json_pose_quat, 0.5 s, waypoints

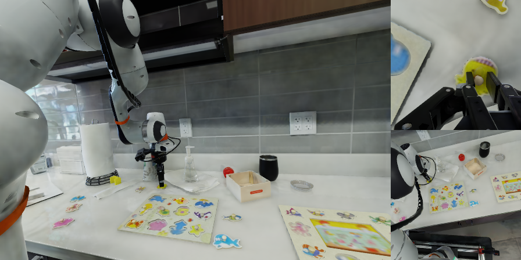R 566 195 18, -1 0 -100, 74 67 0, 19. Camera -8 -313 352, 88 46 -11, 46 -89 -7
{"arm": {"position": [0.566, 0.195, 0.018], "rotation": [0.004, -0.406, -0.914, 0.000], "gripper": 0.019}}

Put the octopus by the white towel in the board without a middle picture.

{"arm": {"position": [0.565, 0.194, 0.020], "rotation": [0.000, -0.405, -0.914, 0.002], "gripper": 0.000}}
